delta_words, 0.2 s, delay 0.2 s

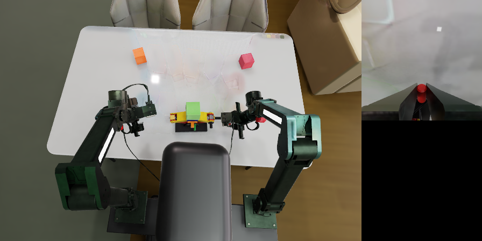R 226 904 304, -43 90 2, 0 2 -100, 12. L -189 797 312, 20 91 37, -24 -32 92, 63. Camera 949, -1 94 34, 100 1 0

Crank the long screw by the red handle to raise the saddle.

R left 3 up 35 near 6 tipnear 1 ccw 1 tipright 1 close 12 L right 0 open 1
